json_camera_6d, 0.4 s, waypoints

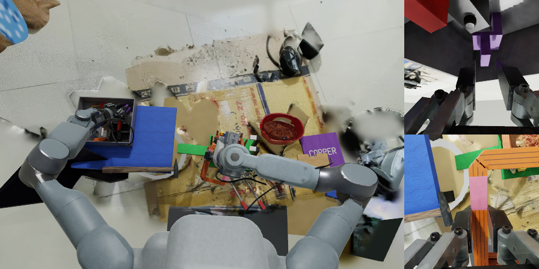R 24 96 1261, -28 7 96, 93 28 25, 16. L -353 -130 1435, 36 -33 87, -85 -50 16, 22. Camera 1518, 1 -33 -95
{"right": {"position": [0.024, 0.096, 1.261], "rotation": [0.249, -0.958, 0.145, 0.928, 0.279, 0.246], "gripper": 0.016}, "left": {"position": [-0.353, -0.130, 1.435], "rotation": [-0.383, 0.799, 0.464, -0.849, -0.503, 0.165], "gripper": 0.022}}

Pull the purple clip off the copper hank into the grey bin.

{"right": {"position": [0.020, 0.073, 1.298], "rotation": [-0.172, -0.977, 0.128, 0.953, -0.132, 0.273], "gripper": 0.000}, "left": {"position": [-0.353, -0.143, 1.391], "rotation": [-0.385, 0.799, 0.462, -0.848, -0.504, 0.165], "gripper": 0.022}}
